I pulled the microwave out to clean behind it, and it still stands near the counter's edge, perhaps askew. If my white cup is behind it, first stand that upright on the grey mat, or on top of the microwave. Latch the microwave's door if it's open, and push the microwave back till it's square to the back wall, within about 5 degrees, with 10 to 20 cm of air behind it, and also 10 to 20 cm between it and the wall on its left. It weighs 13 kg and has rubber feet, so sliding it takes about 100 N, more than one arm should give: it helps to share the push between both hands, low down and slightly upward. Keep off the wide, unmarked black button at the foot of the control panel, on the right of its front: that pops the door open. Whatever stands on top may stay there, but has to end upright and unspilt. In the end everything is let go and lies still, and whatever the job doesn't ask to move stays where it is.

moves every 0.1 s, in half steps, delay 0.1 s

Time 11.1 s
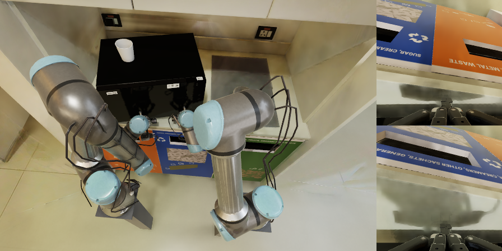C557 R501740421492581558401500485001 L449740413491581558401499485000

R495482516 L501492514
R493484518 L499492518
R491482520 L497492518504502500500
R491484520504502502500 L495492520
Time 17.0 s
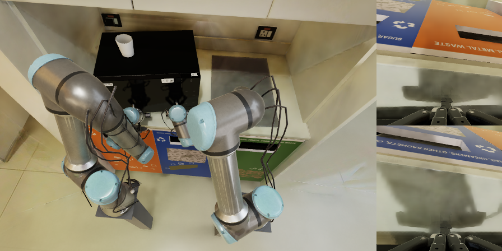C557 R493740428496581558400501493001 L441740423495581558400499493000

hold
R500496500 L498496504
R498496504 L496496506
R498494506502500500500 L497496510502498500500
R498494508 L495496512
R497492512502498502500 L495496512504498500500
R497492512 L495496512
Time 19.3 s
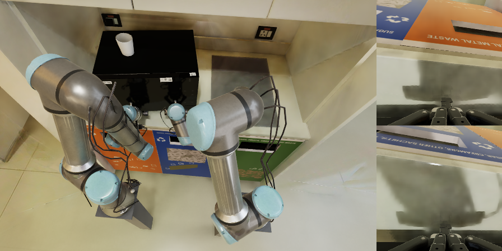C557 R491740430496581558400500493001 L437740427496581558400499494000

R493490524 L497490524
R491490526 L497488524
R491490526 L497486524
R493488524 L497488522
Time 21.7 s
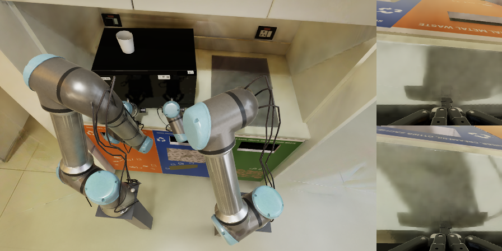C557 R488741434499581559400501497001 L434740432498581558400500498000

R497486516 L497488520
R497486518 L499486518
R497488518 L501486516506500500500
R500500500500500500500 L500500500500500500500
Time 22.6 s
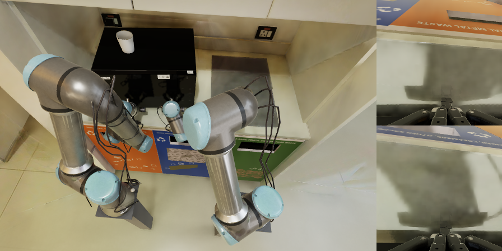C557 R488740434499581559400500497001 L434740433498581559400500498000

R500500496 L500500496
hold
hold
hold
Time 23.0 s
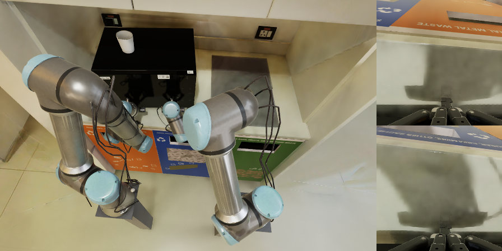C557 R488740434499581559400500497001 L434740432498581558400500498000

hold
R500498504 L500500502
R500496506 L500500504
R501494510 L500498508
R501494512502502500500 L501498512502500500500
R501492514 L501496512
R501492514 L501496512504500500500
R501488514 L501492512
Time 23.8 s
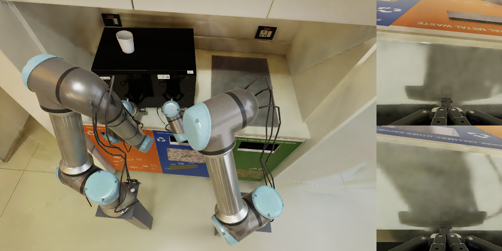C557 R488740434499581559400501497001 L434740433498581558400500498000

R501484516 L503488512
R499482516504502502500 L501488514
R499482516 L499488516
R497482518504504502500 L499486516506502500500
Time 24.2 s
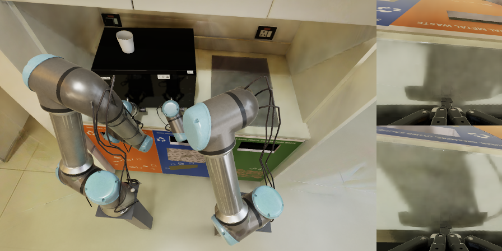C557 R488740434499581558400501497001 L434740433498581558400499498000

R497480518504504502500 L497486518
R495482520504504502500 L497484520506502500500
R495482522506504502500 L497486522
R495484524506502502500 L497488524
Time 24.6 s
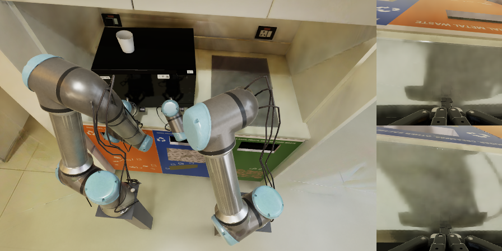C557 R487740435500582558400501499001 L434740433499581558400499499000

R493484524506502502500 L495486526
R493482526506502502500 L493486528
R491484528506502502500 L495484528506502498500
R491482528506504502500 L494482530506502498500
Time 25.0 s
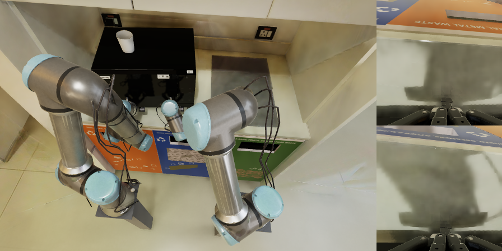C557 R487740435500581558400501499001 L433740434499582558400499499000

R493480526506504502500 L494484530506502498500
R493482524506504502500 L495486526
R495484522 L497488526
R493484524 L495488528
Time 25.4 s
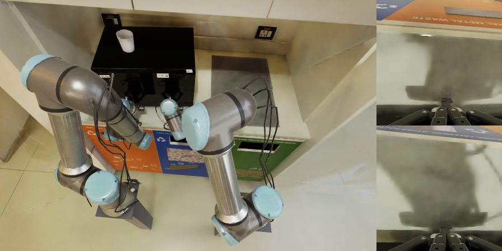C557 R486740436501581558400501500001 L433740435500581558400500500000

R493484522 L495488528504502500500
R495484522 L495488526
R495486522 L497488524
R495488524504504502500 L497488524
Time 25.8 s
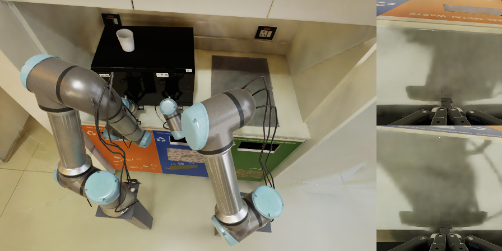C557 R486740437501581559400501500001 L432740437500581558400500501000

R493488526 L495486526
R493486526 L495484528506502500500
R493484526 L495484528506502500500
R491484526504504502500 L494482530506502500500
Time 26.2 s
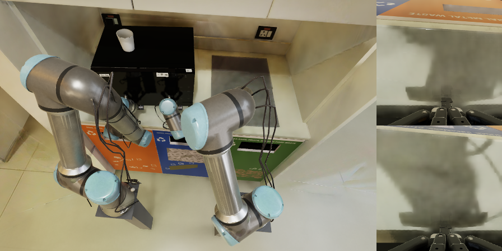C557 R485740437501581559400501501001 L432741437501582558400500502000

R492484530504504502500 L494482532506502500500
R492484530504504502500 L494480530506502500500
R493486526504504500500 L497482526506502500500
R497486522 L499486524506502500500
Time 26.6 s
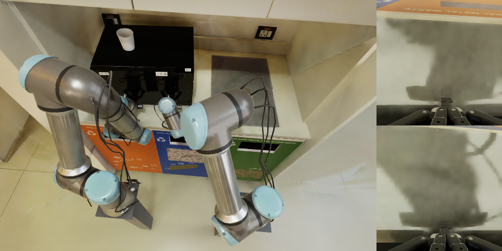C557 R484740439501581559400500502001 L430740439501582558400499503001

R497488520 L499488522
R497486520 L499488524
R495486522 L497490526
R495484522 L497488528
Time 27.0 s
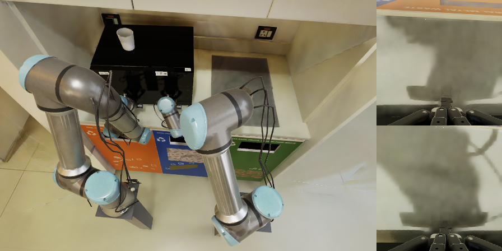C557 R484740440502581558400501502001 L430740440501582558400499503000

R495484520504504502500 L497486528
R495482520506504502500 L497486528
R495482522506504502500 L497484528506502498500
R495482522506504502500 L497482528506502498500
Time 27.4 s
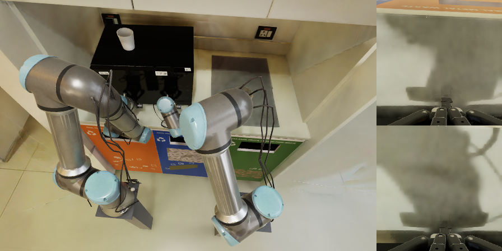C557 R484740440503581558400501503000 L430741440501582558400499503000

R495480522504502502500 L498482530506502498500
R495482524504502502500 L498482530506500500500
R495482526 L498480530508500500500
R495482526506502502500 L498482532508500500500
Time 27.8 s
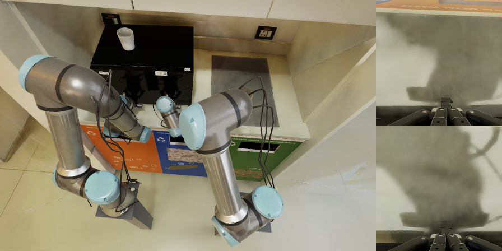C557 R483740440503581558400501503001 L430741441502582557400500504000

R497482524506502502500 L498482530508500500500
R499484520506502502500 L499484524506500498500
R501486518 L501486522506500498500
R501486518 L501488522
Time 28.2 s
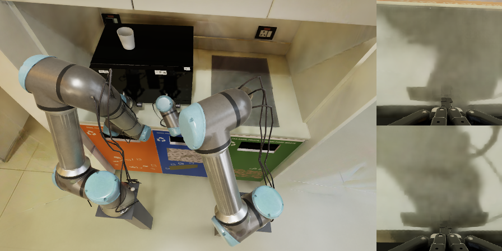C557 R483740441503581558400501503001 L429740442502582558400500504000

R500500500500500500500 L500500500500500500500
L500500500
L500500496
R500500496 L500500494
R500500494 L500500494
R500500494 L500500494
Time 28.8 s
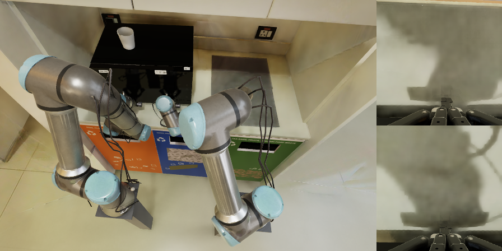C557 R483740441503581559400501503001 L429740442502582558400500504000

R500500496 L500500496
hold
hold
hold
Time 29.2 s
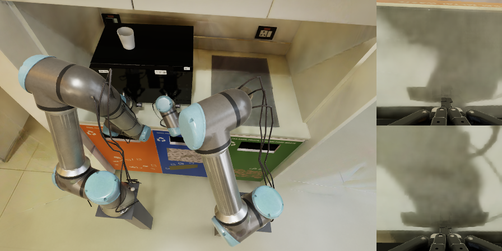C557 R483740441503581558400501503001 L429740442502582558400500504000

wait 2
R500498502 L500496504
R500498506 L500496506
R501496510502500500500 L501494510502500500500
R501494512 L501494512
R501494514 L501494514504498500500
R503494516504500502500 L501492512
R503490516 L503488514
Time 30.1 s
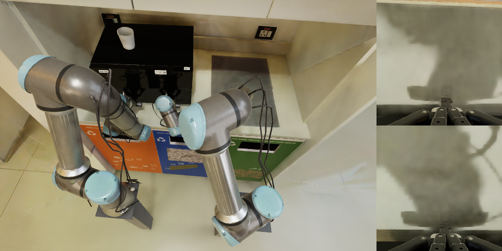C557 R483740441503581558400501503001 L429740443502581558400500504000

R503486516 L503484514506498500500
R501486516 L501484516
R501484518 L501482518
R501484520 L501482520
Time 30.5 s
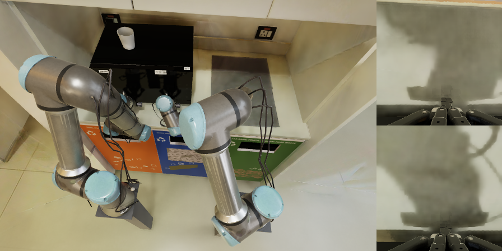C557 R482740441502581558400501503001 L429740443501581558400499503000

R499482520 L499482522
R499484522 L499482524
R499486522 L499484524506502498500
R499488524 L499486526
R499490524 L499488526
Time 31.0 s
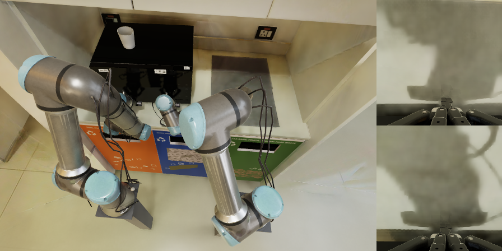C557 R482740442502581558400501503001 L429740444502581558400499503000

R499490524504504502500 L499488526
R499490524 L499490526
R499490522 L499488526
R499488522 L499490526
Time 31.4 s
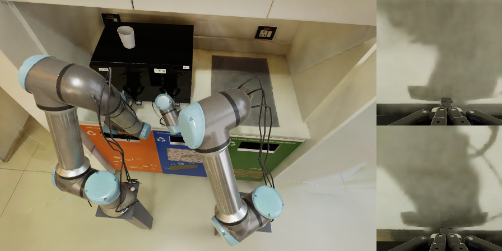C557 R482740443502581559400500503001 L428740445502581559400500504000

R499488524 L499488526504502500500
R497488524 L499486526
R497486524 L499484526
R497488524 L499484526
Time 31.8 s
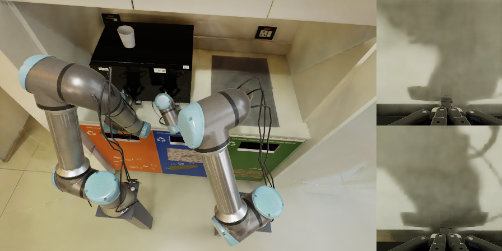C557 R481740444503581558400500504001 L428740446502581558400500505000

R497488528504504500500 L499482526
R497488528504504500500 L499484526
R499488526504504500500 L501486526
R499486522504504502500 L501488526504502498500
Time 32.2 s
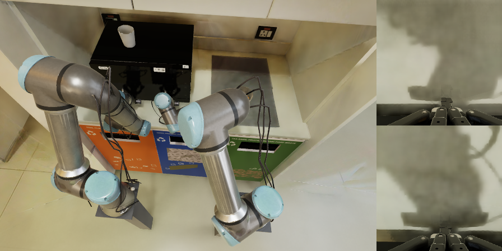C557 R481740446503581558400501505001 L427740448502581559400499505000

R497486522504504502500 L499490526
R497484522506504502500 L499488528
R499484520506502502500 L499488526
R499484520 L499486524
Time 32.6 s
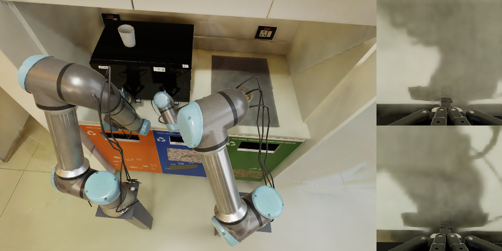C557 R481740447504581558400501506001 L427740449503581558400500506000

R499486520 L501486522
R499488520 L501486520
R499490520 L501486522506502500500
R499490522504502502500 L501488522506502500500
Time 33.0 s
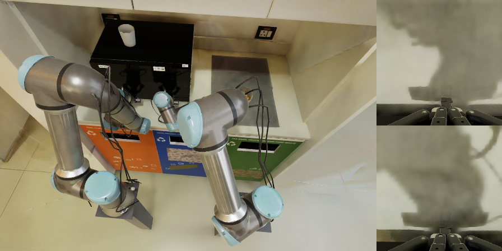C557 R480740447504581559400501505001 L427740450503581558400500506000

R499490520 L501488522506502500500
R499488520 L499486524506502500500
R499486520 L499486524
R499486520 L499484522
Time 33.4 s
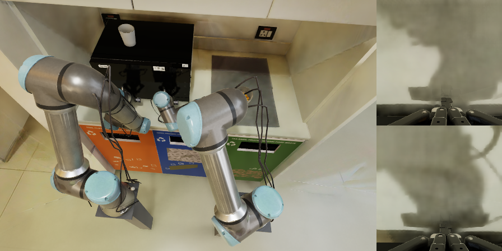C557 R480740448504581558400501506001 L427740451503581558400500506000

R499486520504504502500 L499484524
R499484522 L499484526
R499484520 L499484526
R501484518 L501486522
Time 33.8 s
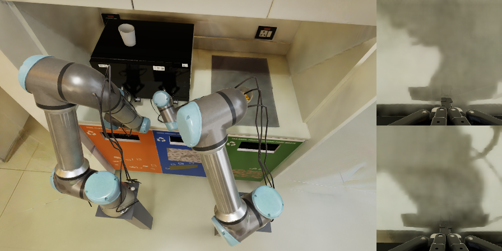C557 R480740448504581558400500506001 L426740452503581558400500507000

R501486516 L501486520
R503488516 L503488518
R503490516 L503490518
R500500500500500500500 L500500500500500500500
hold
R500500498
R500500496 L500500496
R500500494 L500498494
R500500494 L500500494
R500500496 L500500496
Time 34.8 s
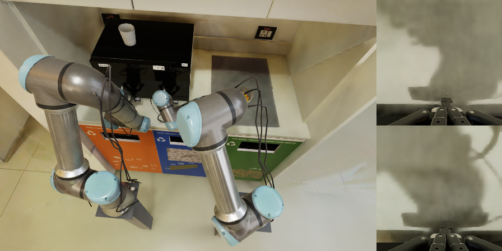C557 R480740448504581558400500507001 L426740452503581559400500507000

hold
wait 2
R499492490 L499492490
R499484480 L499484480
R496468460 L498470460
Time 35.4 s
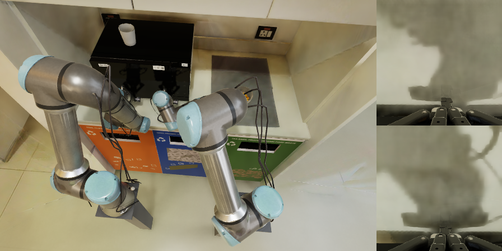C557 R480740448504581558400500507001 L426739451504581559400500507000

R495456446 L495456444
R502438426500500500540 L486438427500500500540
R509424411500500500540 L477424413500500500540
R517412399500500500540 L469412403500500500540
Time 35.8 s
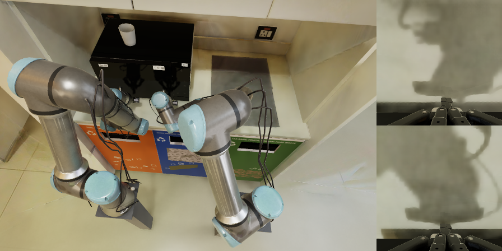C557 R479734441504581559400500507001 L425733444504581559400500507001

R522404393500500500540 L463404396500500500540
R526400388500500500540 L458400394500500500540
R528398386500500500540 L456398390500500500540
R522422413500500500540 L466424416500500500540
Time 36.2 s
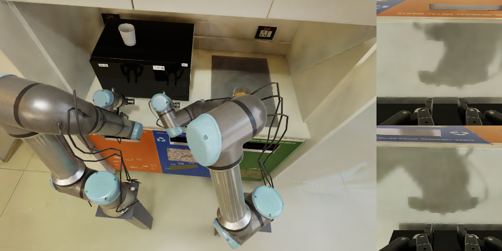C557 R482722428504581559400500507041 L421721432504581559400500507040

R515448439498500500540 L477448441500500500540
R508472466498500500534 L486472467498500500533
R505486484498500498519 L493488482498500500518
R502494492500500498508 L498496492498500500508
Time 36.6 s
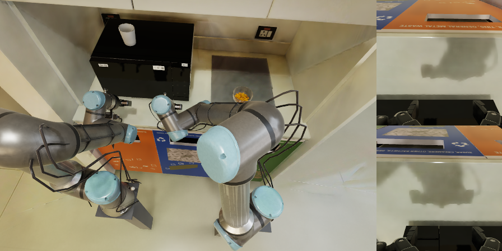C557 R484715421504581559400500507081 L418715425504581559400500506081

R502498496500500500507 L498500496500500500507
hold
hold
hold
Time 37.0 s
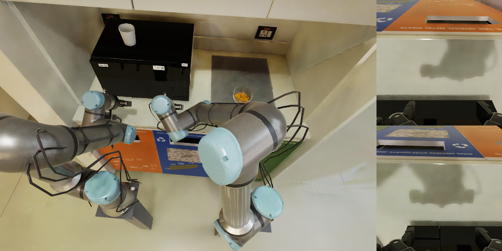C557 R484715420504581558400500507087 L418715424504581559400500506088

hold
hold
hold
hold
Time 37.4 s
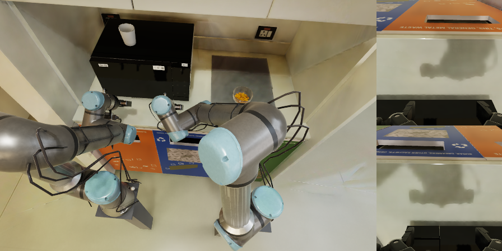C557 R484715420504581559400500507087 L418715425504581559400500506088

hold
hold
hold
hold
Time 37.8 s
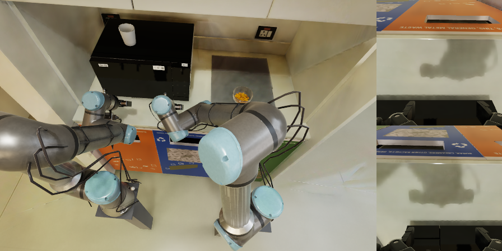C557 R484715420504581559400500507087 L418715425504581559400500506088

hold
hold
hold
hold
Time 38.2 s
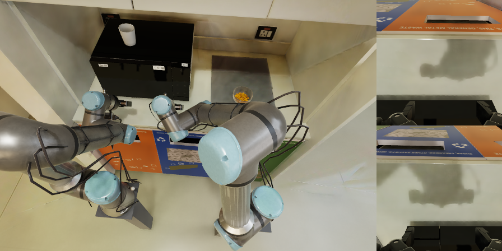C557 R484715420504581559400500507087 L418715425504581559400500506088

hold
hold
hold
hold
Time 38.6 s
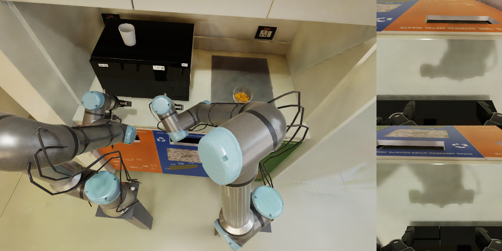C557 R484715420504581558400500507087 L418715425504581559400500506088

done
